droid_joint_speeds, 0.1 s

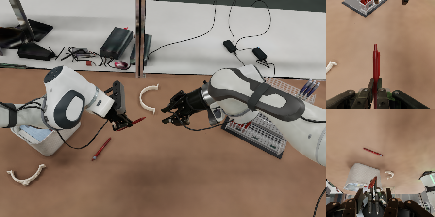R joints 7 3 22 -120 60 131 80, 486 -98 333, -3 74 -67, -100 -3 1, 44. L joints 6 20 -49 -116 -24 150 65, 496 36 259, 2 -59 -80, -99 -10 5, 8. Camera -10 -6 1097, 57 -9 -82, -3 -100 9

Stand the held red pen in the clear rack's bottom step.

[0.05, 0.09, 0.03, 0.03, 0.04, 0.10, -0.03, 0.50, -0.04, 0.07, -0.07, 0.02, 0.06, 0.08, 0.08, 1.00]
